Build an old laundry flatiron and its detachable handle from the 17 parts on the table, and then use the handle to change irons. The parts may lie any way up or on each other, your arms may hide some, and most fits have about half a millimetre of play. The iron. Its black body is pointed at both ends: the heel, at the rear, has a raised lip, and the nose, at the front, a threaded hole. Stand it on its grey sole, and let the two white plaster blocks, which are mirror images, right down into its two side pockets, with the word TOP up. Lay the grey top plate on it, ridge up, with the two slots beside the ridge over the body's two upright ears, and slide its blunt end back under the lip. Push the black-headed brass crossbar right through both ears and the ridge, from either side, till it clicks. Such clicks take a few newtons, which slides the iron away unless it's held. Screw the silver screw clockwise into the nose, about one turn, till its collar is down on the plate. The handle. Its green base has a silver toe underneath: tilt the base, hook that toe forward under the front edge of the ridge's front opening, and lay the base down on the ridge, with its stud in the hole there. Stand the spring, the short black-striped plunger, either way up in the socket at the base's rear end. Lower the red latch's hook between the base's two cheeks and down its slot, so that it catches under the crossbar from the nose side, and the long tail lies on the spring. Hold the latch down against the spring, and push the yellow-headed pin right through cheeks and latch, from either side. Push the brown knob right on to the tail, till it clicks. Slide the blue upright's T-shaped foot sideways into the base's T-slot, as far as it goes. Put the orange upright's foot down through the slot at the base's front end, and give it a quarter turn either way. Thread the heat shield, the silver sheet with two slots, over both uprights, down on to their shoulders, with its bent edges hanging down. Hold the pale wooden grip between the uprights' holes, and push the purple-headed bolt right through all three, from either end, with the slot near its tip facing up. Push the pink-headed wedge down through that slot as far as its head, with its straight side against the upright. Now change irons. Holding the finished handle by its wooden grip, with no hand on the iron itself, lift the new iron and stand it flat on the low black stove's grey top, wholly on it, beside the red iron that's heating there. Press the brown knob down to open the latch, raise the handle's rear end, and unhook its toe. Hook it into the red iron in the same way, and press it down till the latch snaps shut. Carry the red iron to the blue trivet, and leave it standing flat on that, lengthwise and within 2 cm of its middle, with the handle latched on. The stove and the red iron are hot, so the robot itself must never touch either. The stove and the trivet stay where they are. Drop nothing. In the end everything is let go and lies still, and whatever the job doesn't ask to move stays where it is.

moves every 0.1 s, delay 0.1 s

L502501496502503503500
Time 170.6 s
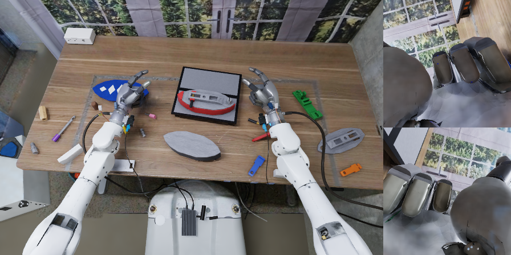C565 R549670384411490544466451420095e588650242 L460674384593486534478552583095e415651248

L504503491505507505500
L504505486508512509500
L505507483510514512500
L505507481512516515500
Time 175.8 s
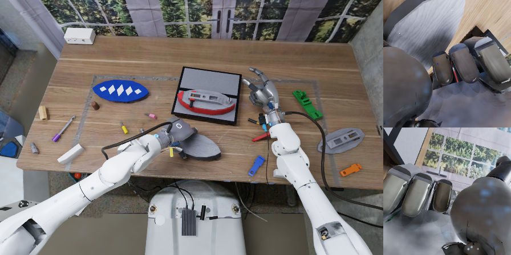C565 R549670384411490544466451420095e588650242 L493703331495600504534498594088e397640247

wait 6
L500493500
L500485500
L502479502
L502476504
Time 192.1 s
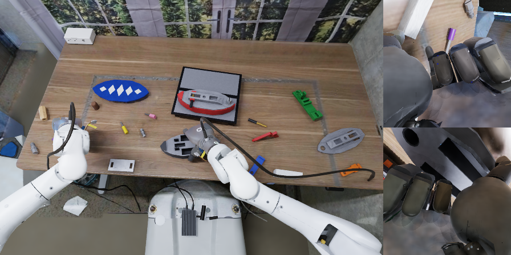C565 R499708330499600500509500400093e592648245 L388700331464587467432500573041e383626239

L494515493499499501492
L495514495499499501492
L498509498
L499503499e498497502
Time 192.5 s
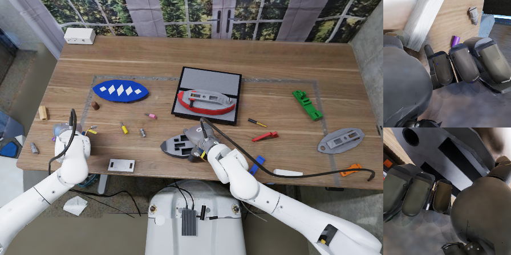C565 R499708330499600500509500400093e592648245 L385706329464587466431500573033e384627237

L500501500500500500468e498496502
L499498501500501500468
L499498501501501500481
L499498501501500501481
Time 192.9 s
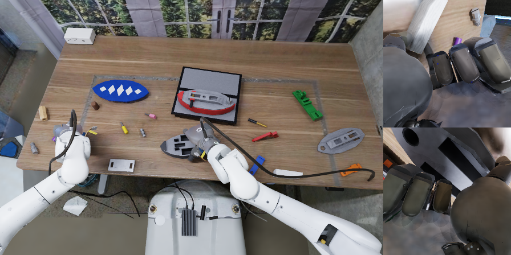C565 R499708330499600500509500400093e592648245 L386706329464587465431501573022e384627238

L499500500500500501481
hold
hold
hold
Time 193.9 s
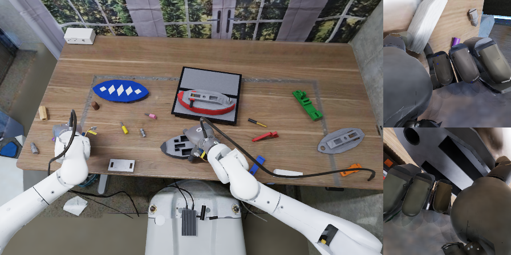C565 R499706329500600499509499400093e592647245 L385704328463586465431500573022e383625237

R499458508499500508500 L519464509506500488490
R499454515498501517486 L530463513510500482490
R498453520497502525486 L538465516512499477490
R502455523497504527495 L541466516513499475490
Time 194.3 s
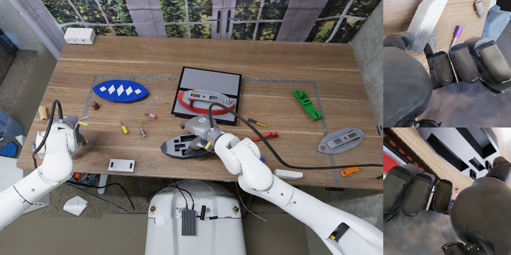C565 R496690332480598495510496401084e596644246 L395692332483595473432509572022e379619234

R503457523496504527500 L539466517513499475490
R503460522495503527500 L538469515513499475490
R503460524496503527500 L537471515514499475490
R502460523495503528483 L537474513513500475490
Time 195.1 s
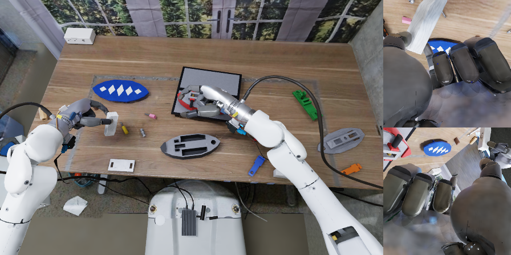C565 R493654346415551486510490401047e594648241 L430670344553585507447526581022e394640216

R492474516496502521500 L532483512513501475490
R486488508498501512500 L533484511513502475490
R481501502499501504500 L533485511513502475490
R486504498 L534484510513503475490
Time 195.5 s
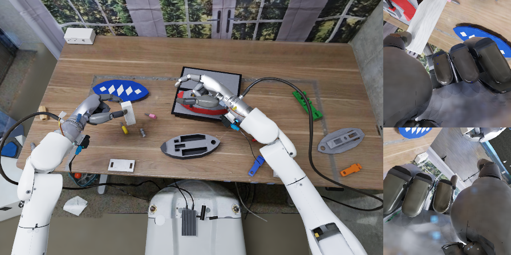C565 R489645351405528487510489401044e586652242 L444662349579558519459527587022e408650212

R494501499 L535484509513504475490e529514507
L534482506513505475490e526512510
L535482503512506476490
L531480498511507479490
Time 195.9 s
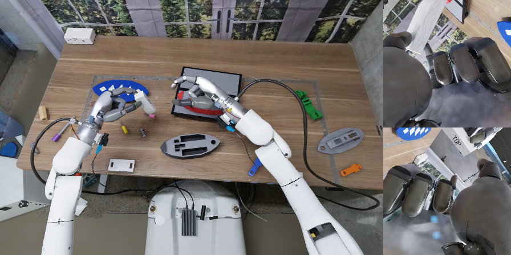C565 R486646350405528487510488401044e585652242 L458654352595522521474521594022e419656215

L528478493510508481490
L520483493508507486490
L515488494505505490490
L508494497502502495490
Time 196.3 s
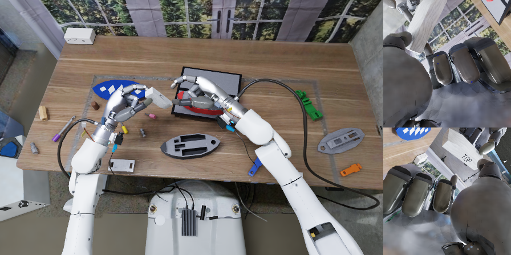C565 R486646350405528487510488401044e584652243 L467646349599496513488513598022e427659220

L504498499
hold
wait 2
R493502500
R486504500501499499500
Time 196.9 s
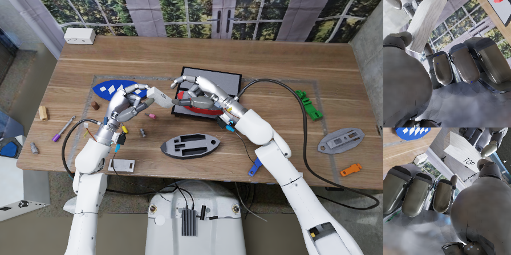C565 R486646351405528487510488401044e584652243 L469645349599493511489512599022e428659221

R482506499501499499494
R482505499500499500494
R484505498500499500493
R488505499500500500495
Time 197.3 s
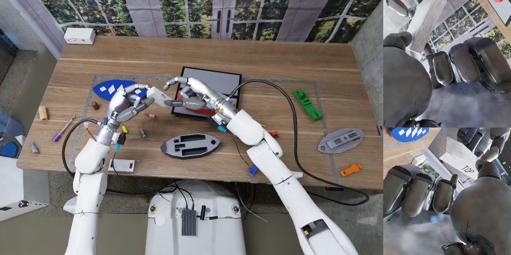C565 R479648350405528486511489401037e581653244 L469645349599493511489512599022e428659221

R494503500
R498502499
R501501500500500499468
R501501500500500499468
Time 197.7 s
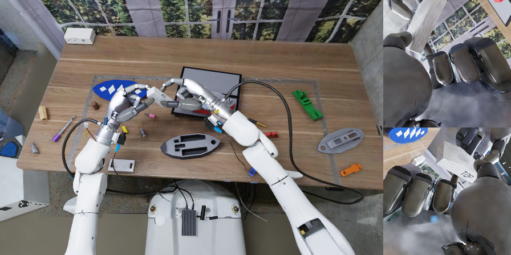C565 R477648350405528486511489401028e580654245 L469645349599493512489512599022e428659221

R501501501500500500482
R501501501500500500482
R501501501500500500482
hold
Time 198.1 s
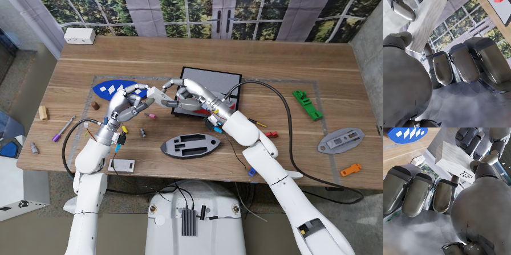C565 R477648350405528486512489401022e580654245 L469645349599493512489512599022e428659221

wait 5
L500499500501500500521
L500499500501500500521
L500499500500500500516
R499498499 L500502501
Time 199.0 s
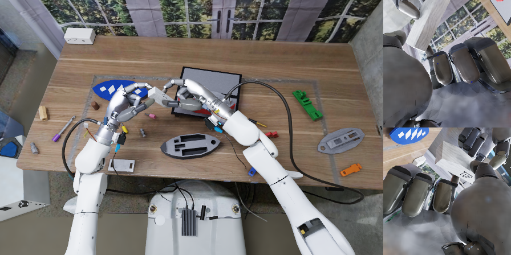C565 R477649350405528486511488401022e580654245 L469644349599493511490511599036e428659221

R499498498
R499498498 L499502500
R499498499 L499502500
hold
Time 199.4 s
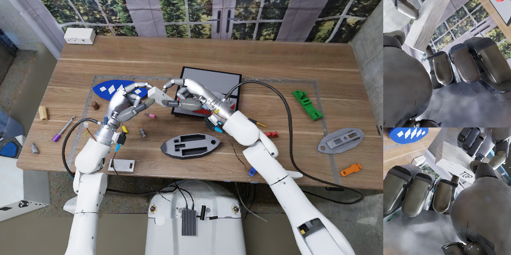C565 R477649350405528486511489401022e580654245 L469644349599493511490512599037e428659221

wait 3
R503507495501500495490 L494501499
R507513491502499491490 L487501499
R514524484503499485490 L480501498
R518532479503499480490 L476501497
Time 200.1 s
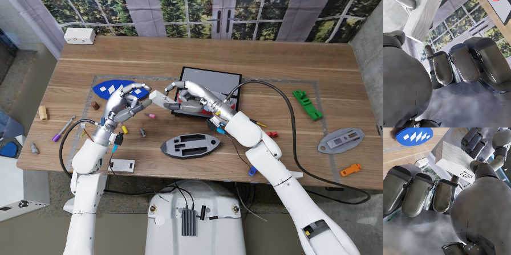C565 R479652348408537486511490401022e584652244 L466645348599493511490512599037e427659221

R522537474504498476490 L478501498
R523538472505498474490 L482501498
R523540471505498473490 L491500499
R521541468504498473490 L497499500
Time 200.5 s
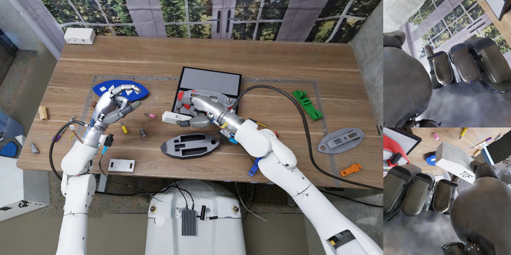C565 R489667339427568489509494401022e595647239 L458646348599493512489512599037e424658221

R521541468504498473490
R521540468504498474490
R517537472503498478490
R512534475502498482490
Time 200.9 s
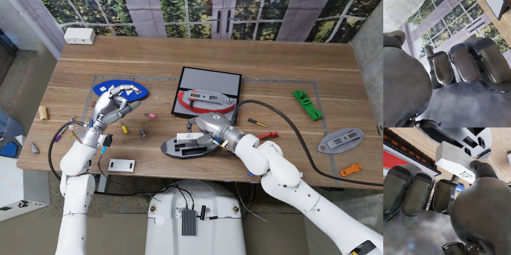C565 R499683329459591494509498400022e603641235 L458646348599493512489512599037e424658221

R505529484500498491490
R500524491
R502516498
R502508498
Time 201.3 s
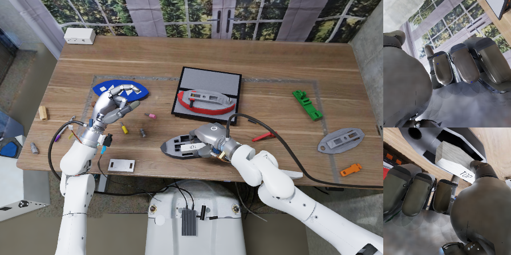C565 R501693324470595495511498401022e605640234 L458646348599493512489512599037e424658221

R500502499
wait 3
R500503500501501500490
R501505500
R501506499
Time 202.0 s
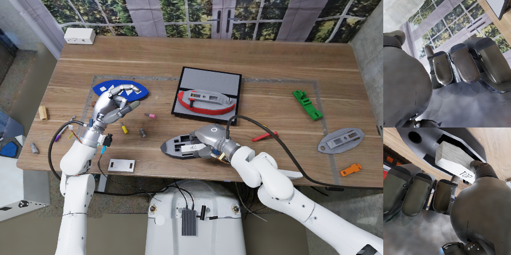C565 R501694324470595496511499401022e604641234 L458646348599493511489512599037e424658221

R501505500501500500490
R500504500
R500505498
R500505499
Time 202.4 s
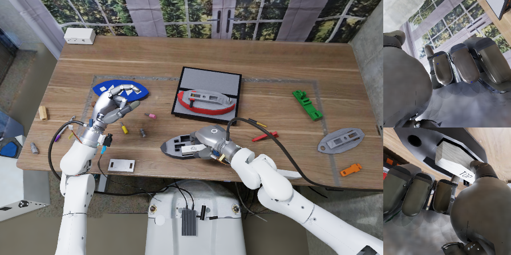C565 R501696324470595497511500401022e604641233 L458646348599493511489512599037e424658221

R500505499
R500506500
R500507500
R500508500
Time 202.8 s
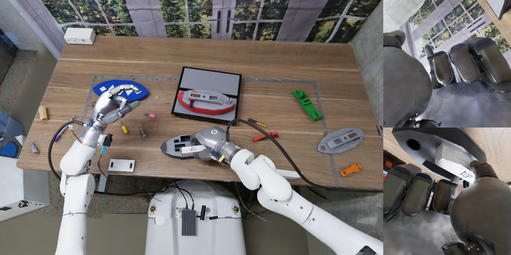C565 R501698324470595497511500401022e604641233 L458646348599493511489512599037e424658221

R500508500
R500508500
R500507501
R500505501
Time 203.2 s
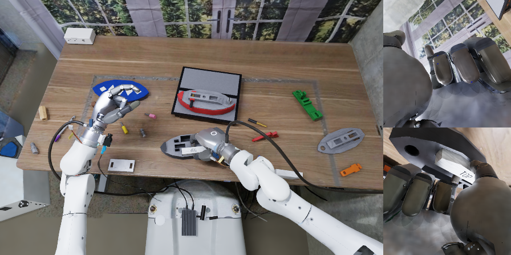C565 R501700324469595497511500401022e603642233 L458646348599493511489512599037e424658221

R502504500
R500500500500500500490
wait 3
R501497500
R501493499
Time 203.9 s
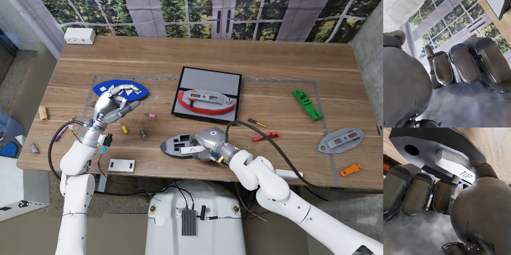C565 R500700324469595498511501401022e603642233 L458646348599493511489512599037e424658221

R501490500
R501489500499500500490
R502489500
R502488501
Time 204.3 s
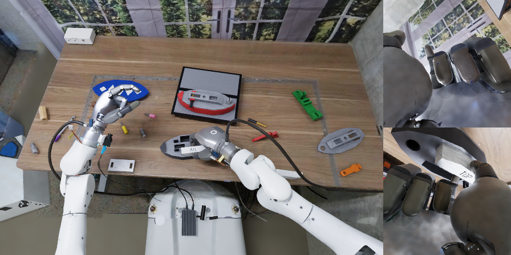C565 R501697323469595496511500401022e604641233 L458646348599493511489512599037e424658221

R502492502
R501497502
R501499501
R501499501
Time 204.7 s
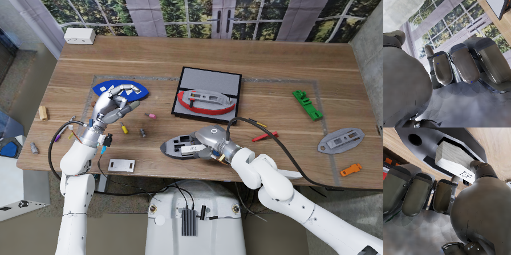C565 R501695324469595496511500401022e604641233 L458646348599493511489512599037e424658221

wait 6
R499501500
R499503500
R499504500
R499505499
R498504499
R498505499
R498506499
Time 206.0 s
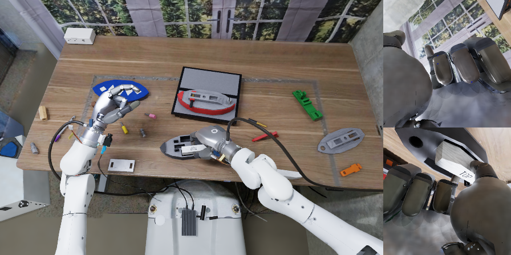C565 R501696324469595497511500401022e604641233 L458646348599493511489512599037e424658221

R499508499
R500509499
R500510500
R500510499
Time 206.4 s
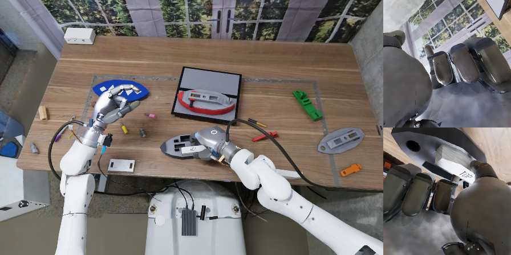C565 R501698324469595497511500401022e604641233 L458646348599493511489512599037e424658221

R499509499
R499506499
R499503498
R500500500
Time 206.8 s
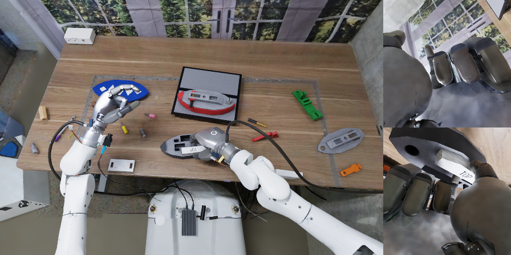C565 R501700324469595497511500401022e603642233 L458646348599493511489512599037e424658221

hold
hold
hold
hold
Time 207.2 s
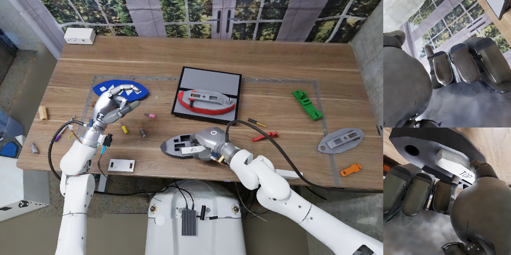C565 R501700324469595497511500401022e603642233 L458646348599493511489512599037e424658221

R500496499
R500493499
R499490499
R499490499
R499490499
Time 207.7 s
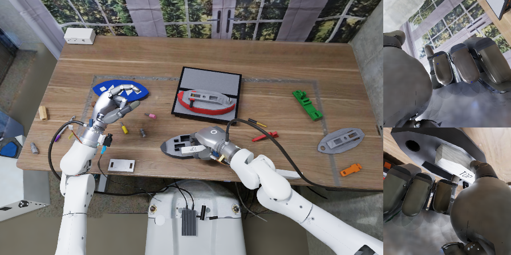C565 R501697324469595496511500401022e604641233 L458646348599493511489512599037e424658221

R500490499
R500494500
R500498500
hold
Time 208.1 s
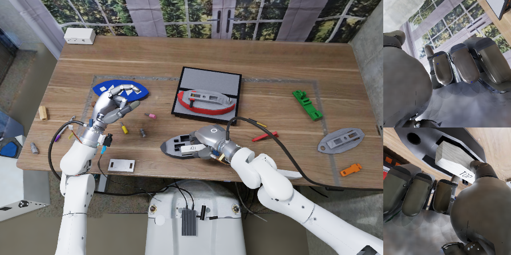C565 R501694324469595497511500401022e604641233 L458646348599493511489512599037e424658221

hold
R500501500501501500490
R501503500
R500504498
R500505499
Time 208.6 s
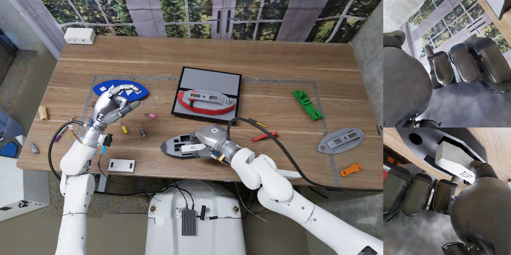C565 R501695324469595498510501400022e604641233 L458646348599493511489512599037e424658221

R500505499
R499505499
R499505499
R499505499
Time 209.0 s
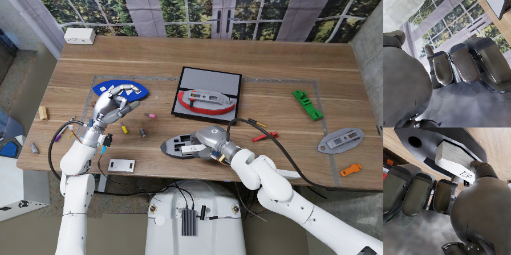C565 R501696324469595498510501400022e604641233 L458646348599493511489512599037e424658221

R500506500
R499508499
R500507500
R500507500
